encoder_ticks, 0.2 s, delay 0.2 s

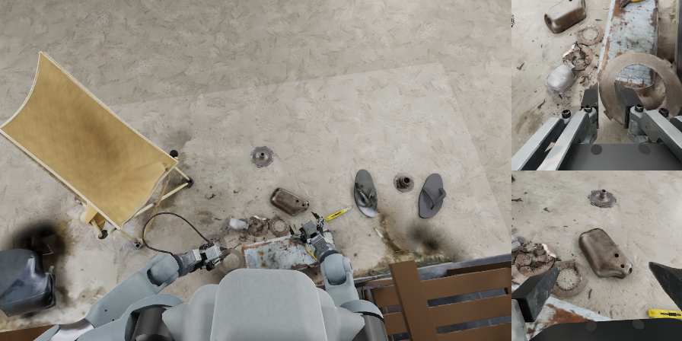R joints -94 78 29 106 -17 -17 -26, 363 -163 168, 69 31 -66, 53 -83 17, 101. L joints 96 -32 -9 -117 -12 15 22, 220 123 201, 29 -61 -74, -91 -42 0, 19. Camera 74 23 1561, 33 0 -94, 3 -100 1
983,2937,2379,3258,1853,1856,1758,101,3142,1681,1951,718,1915,2217,2300,19

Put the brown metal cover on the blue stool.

1211,2988,2375,3084,1587,1819,1503,101,3142,1681,1951,718,1915,2217,2300,0
